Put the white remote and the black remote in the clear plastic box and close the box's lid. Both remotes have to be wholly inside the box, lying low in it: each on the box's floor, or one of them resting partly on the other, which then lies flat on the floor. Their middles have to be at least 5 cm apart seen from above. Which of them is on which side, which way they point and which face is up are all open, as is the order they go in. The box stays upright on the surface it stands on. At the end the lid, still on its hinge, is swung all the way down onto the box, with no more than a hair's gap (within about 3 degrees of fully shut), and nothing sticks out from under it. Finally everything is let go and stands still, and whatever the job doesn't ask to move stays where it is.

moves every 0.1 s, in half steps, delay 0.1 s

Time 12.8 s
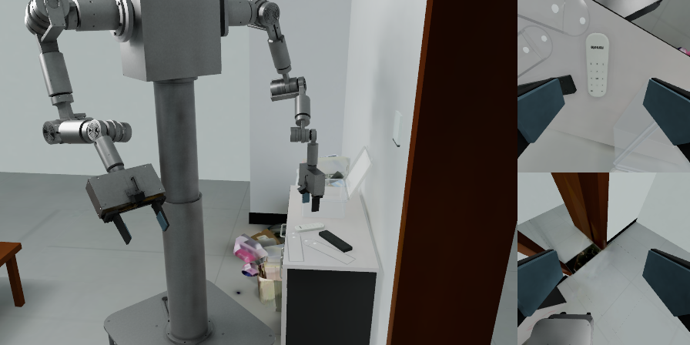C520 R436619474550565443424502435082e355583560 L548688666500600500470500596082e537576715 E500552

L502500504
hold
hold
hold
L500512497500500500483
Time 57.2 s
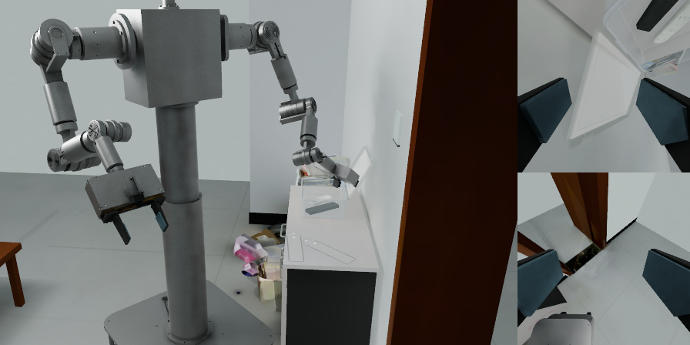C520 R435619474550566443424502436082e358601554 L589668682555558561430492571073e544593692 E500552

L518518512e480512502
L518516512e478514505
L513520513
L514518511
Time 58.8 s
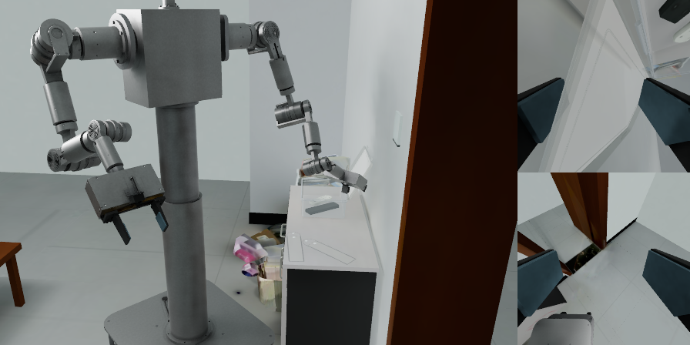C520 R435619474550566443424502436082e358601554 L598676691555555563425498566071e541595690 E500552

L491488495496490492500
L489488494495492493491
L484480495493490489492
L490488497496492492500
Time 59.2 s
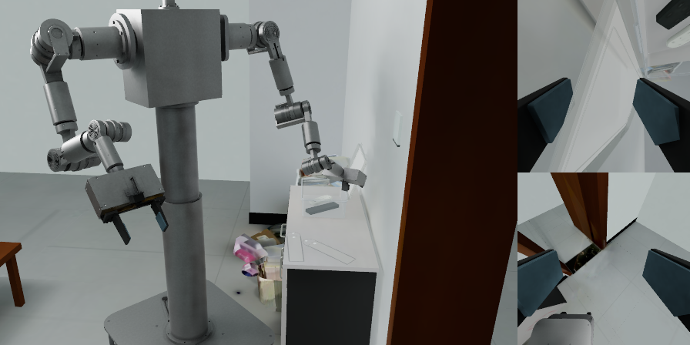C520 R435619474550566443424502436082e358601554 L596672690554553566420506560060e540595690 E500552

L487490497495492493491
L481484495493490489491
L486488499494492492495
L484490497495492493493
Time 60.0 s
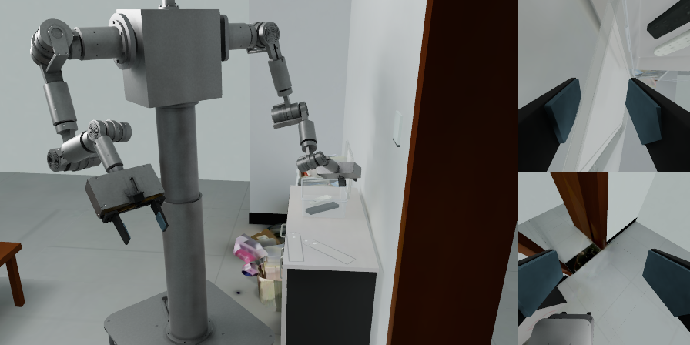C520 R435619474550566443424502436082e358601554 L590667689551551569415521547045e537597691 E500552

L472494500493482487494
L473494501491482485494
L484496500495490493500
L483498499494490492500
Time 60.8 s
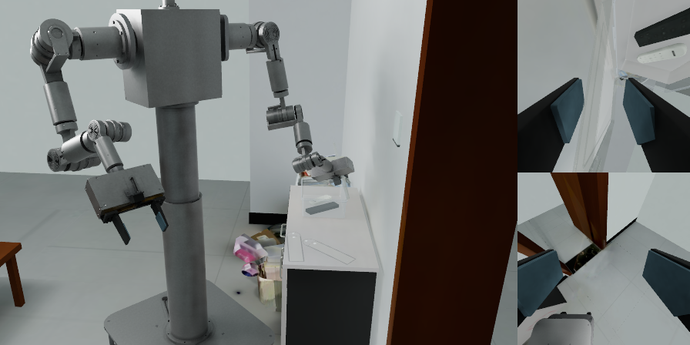C520 R435619474550566443424502436082e358601554 L581664689545550574412540526039e532599689 E500552

L479502501490488490500
L480502502492488488500
L476502504490482484500
L479504501492486488500
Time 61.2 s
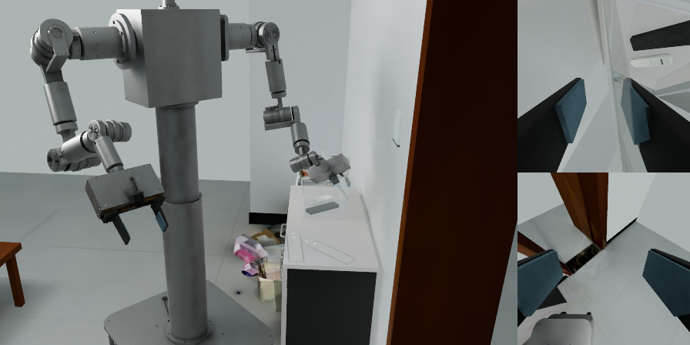C520 R435619474550566443424502436082e358601554 L577664689542551575415551513036e529600690 E500552

L477504502493486489500
L473504504491480485500
L479506504493484487500
L483506502494488488500
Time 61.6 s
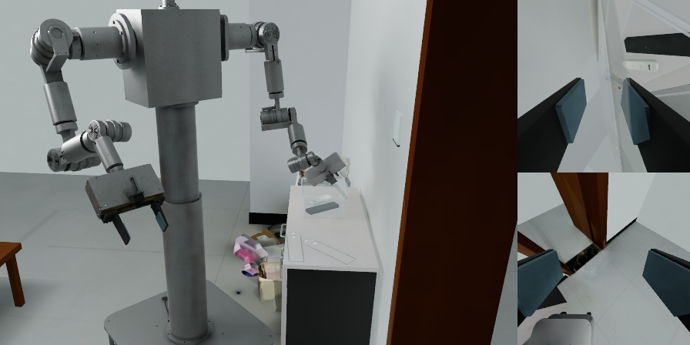C520 R435619474550566443424502436082e358601554 L572665689538552577420560499036e526602689 E500552

L482506500493486489500
L480506502493486489500
L482506503492486488500
L482508503492488488500
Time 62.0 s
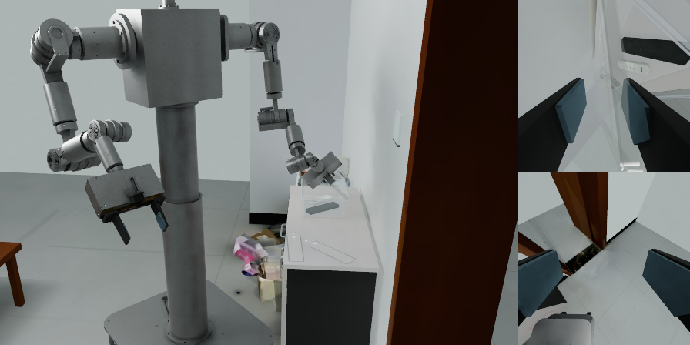C520 R435619474550566443424502436082e358601554 L568666690534553578426566488036e523602688 E500552

L483508502493488489500
L482510503493486489500
L483510502492486488500
L482510500492488488500
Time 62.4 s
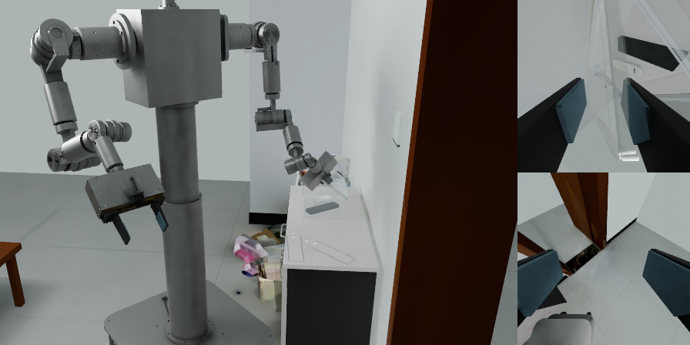C520 R435619474550566443424502436082e358601554 L565668691531554578435572477036e521603688 E500552

L480510502490488490500
L482512503490488490500
L483512505492488488500
L480514502492488488504
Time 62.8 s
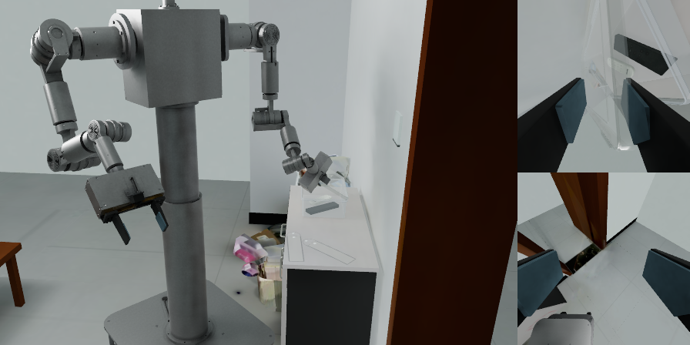C520 R435619474550566443424502436082e358601554 L561670691529556577444576466036e518604689 E500552

L479518501490488487500
L480518502491488485500
L481518505493490487500
L481520505493492487500
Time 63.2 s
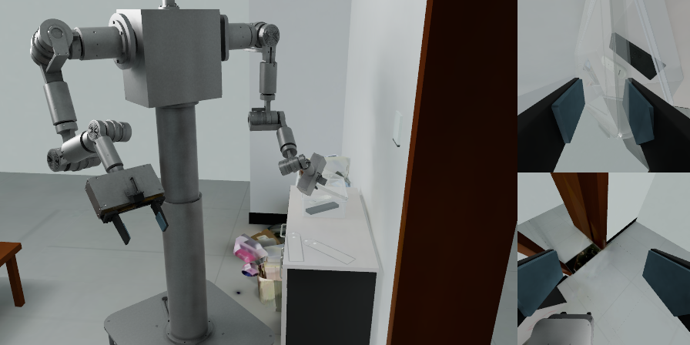C520 R435619474550566443424502436082e358601554 L557673691529559576456578456039e514605689 E500552

L482522503493492487500
L485522503493492487500
L485522503493492487500
L482524503493494487500
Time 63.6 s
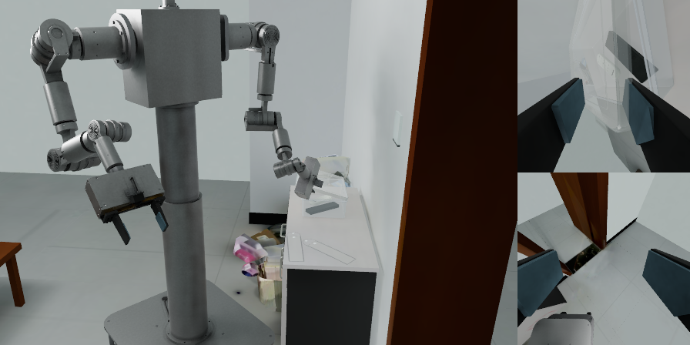C520 R435619474550566443424502436082e358601554 L554678692530560574467580449039e510606690 E500552

L486520501494494488500
L490516502495496491500
L493504496
L492494491
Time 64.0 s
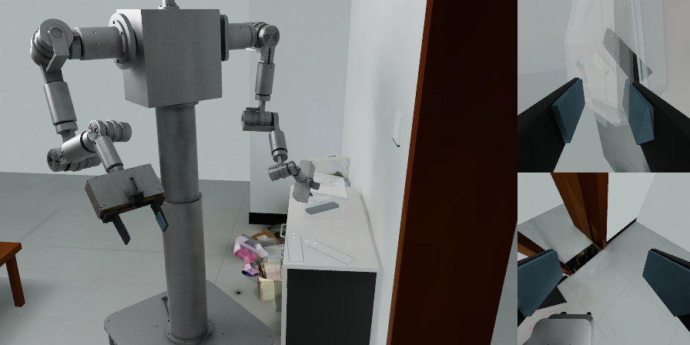C520 R435619474550566443424502436082e358601554 L551681693532560573476580445039e508606690 E500552

L493490484
L492490481
L491490480e508498491
L491488480e510498490
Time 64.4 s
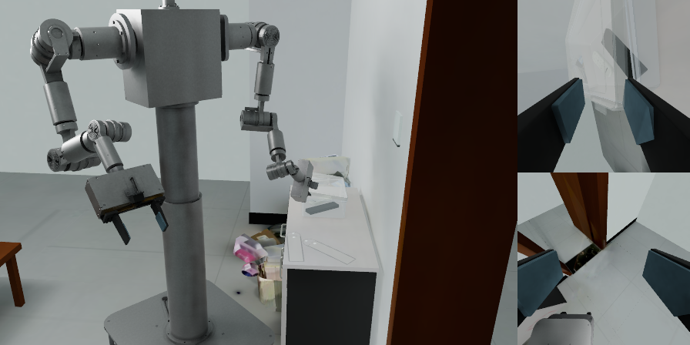C520 R435619474550566443424502436082e358601554 L549679689532560573476580445039e507606689 E500552

L495482481500500500540
L494480479500500500540
L494488485500500500528
L496484492500500500509
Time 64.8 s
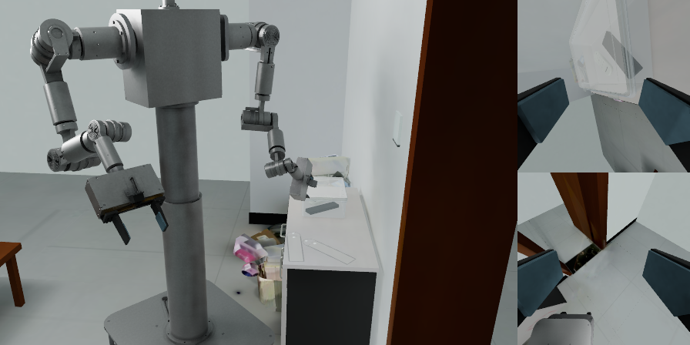C520 R435619474550566443424502436082e358601554 L548676686532560573476580445077e507606687 E500552

L498476493
L498480496
L498480499
L500476500
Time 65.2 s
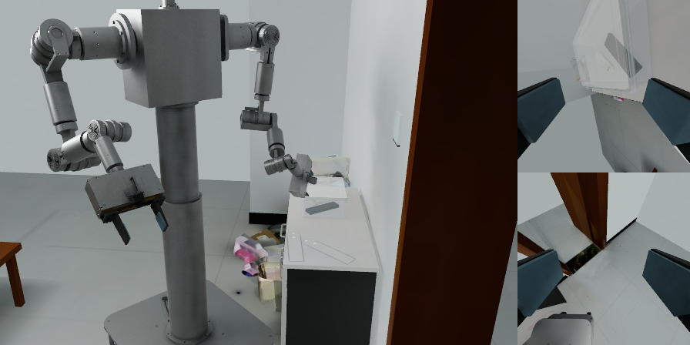C520 R435619474550566443424502436082e358601554 L547671684532560573476580444081e507606688 E500552

L500482500
L500492500e509500508
Le512500504
hold
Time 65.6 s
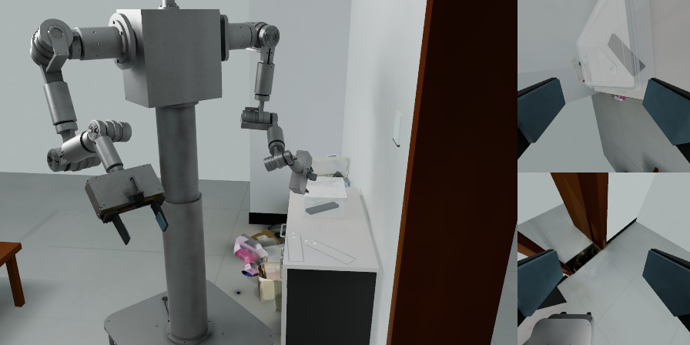C520 R435619474550566443424502436082e358601554 L547668684533560573476580445081e507606689 E500552

hold
hold
L501500498497500500500e502500504
L505496491490498502500e502502510
L508490484483498505500e503502518
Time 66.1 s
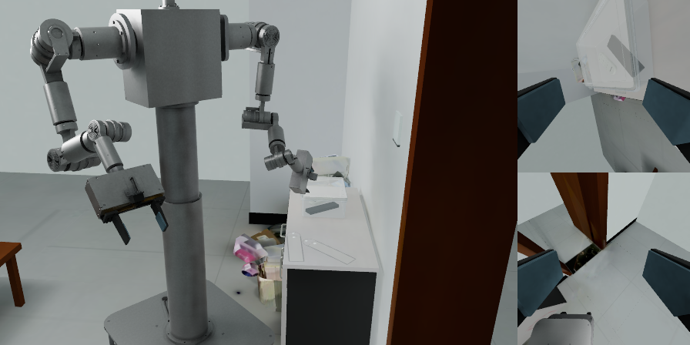C520 R435619474550566443424502436082e358601554 L548668683532562572476579443081e508606690 E500552

L512482479476498504500e507502526
L517474475472500503500e508502532
L519468477469500503500e506502533
L519466480472500503500e508500532
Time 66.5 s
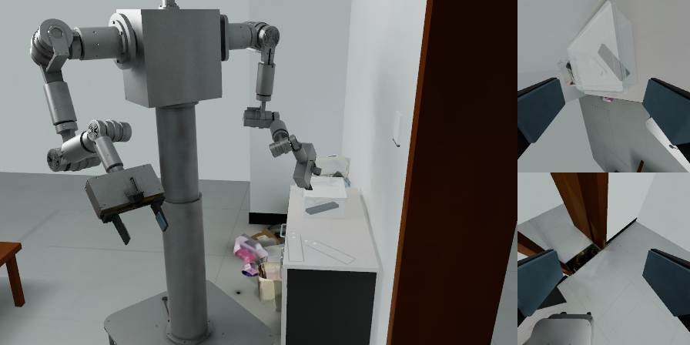C520 R435619474550566443424502436082e358601554 L551663678530575559475566430081e509606695 E500552

L517466483475502503500e507500526
L513470487479502501500e504500524
L508482494487500500500e503500515
L501494498e502500507
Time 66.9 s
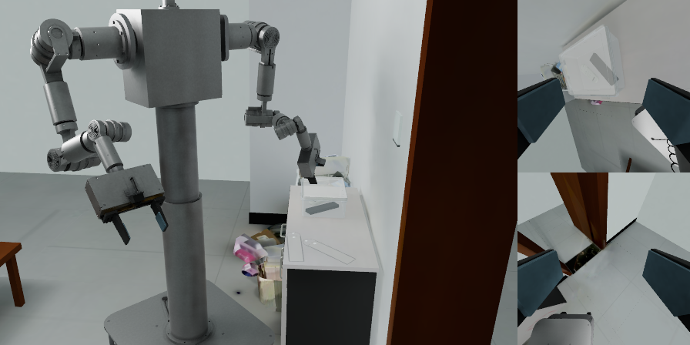C520 R435619474550566443424502436082e358601554 L554657675530584546474553420081e511606700 E500552

hold
hold
hold
hold
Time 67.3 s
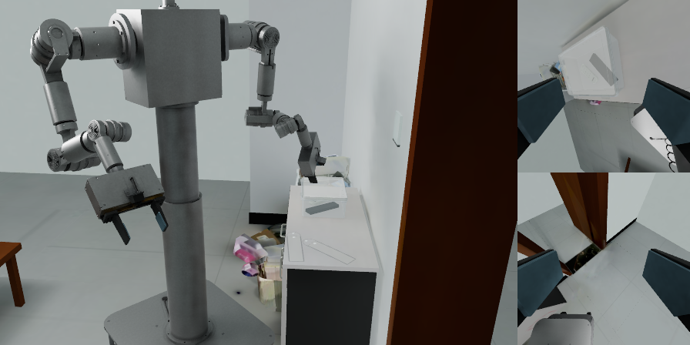C520 R435619474550566443424502436082e358601554 L554656675529584545474552419081e511606700 E500552

hold
hold
hold
hold
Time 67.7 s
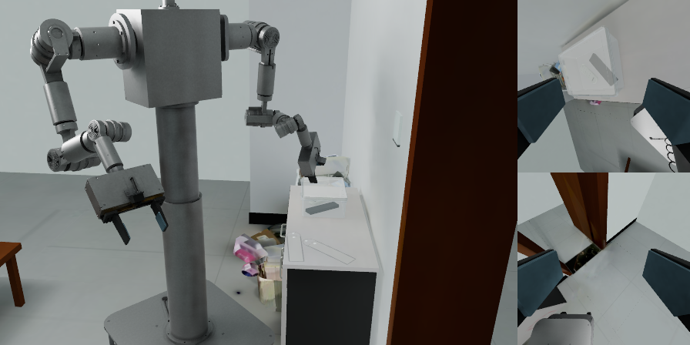C520 R435619474550566443424502436082e358601554 L554656675529584545474552419081e511606700 E500552

hold
hold
hold
hold
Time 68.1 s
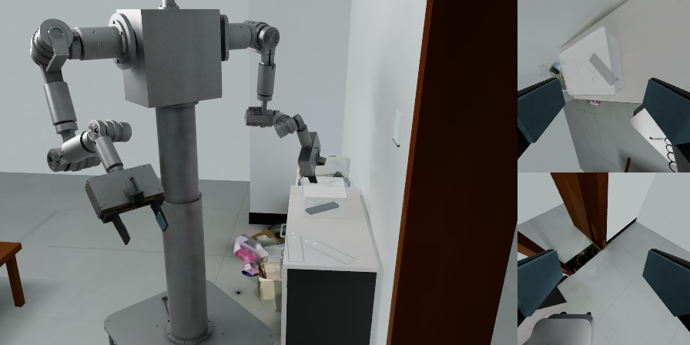C520 R435619474550566443424502436082e358601554 L554656675529584545474552419081e511606700 E500552

hold
hold
hold
hold
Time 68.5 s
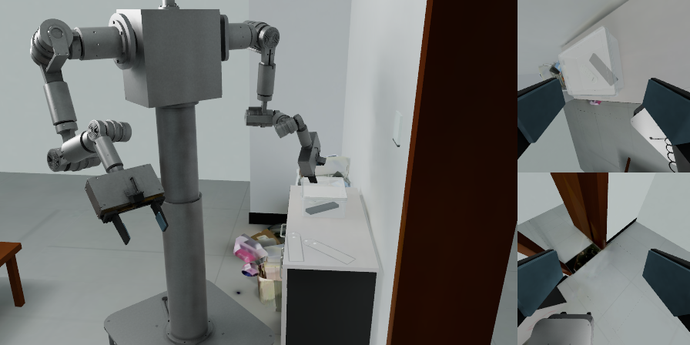C520 R435619474550566443424502436082e358601554 L554656675529584545474552419081e511606700 E500552

done
